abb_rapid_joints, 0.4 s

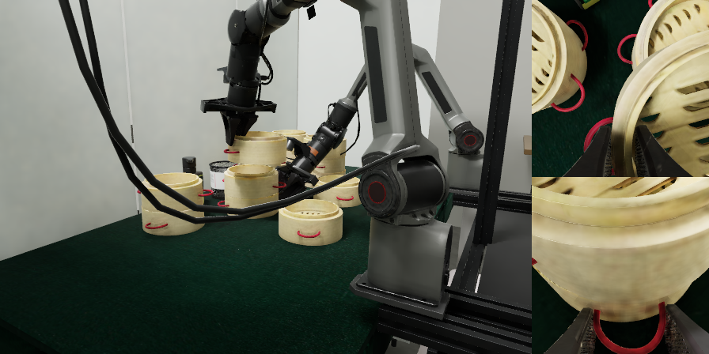R joints 18 125 -59 -76 -36 38, 389 -45 28, 31 71 -63, 91 -42 -2, 42. L joints -24 106 -88 0 57 3, 395 121 189, 31 -11 -94, -43 -90 -3, 14. Camera -106 773 289, 53 -82 -22, -84 -54 0
T_ROB_R: MoveAbsJ [18.0,125.3,-59.0,-76.1,-35.9,38.0], vmax, fine, tool0;
T_ROB_R: g_MoveTo 42.4;
T_ROB_L: MoveAbsJ [-24.3,106.0,-87.6,-0.2,56.6,2.5], vmax, fine, tool0;
T_ROB_L: g_MoveTo 13.7;

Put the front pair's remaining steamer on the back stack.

T_ROB_R: g_MoveTo 0.0;
T_ROB_L: MoveAbsJ [-29.9,110.3,-94.4,6.0,58.8,-3.9], vmax, fine, tool0;
T_ROB_L: g_MoveTo 0.0;
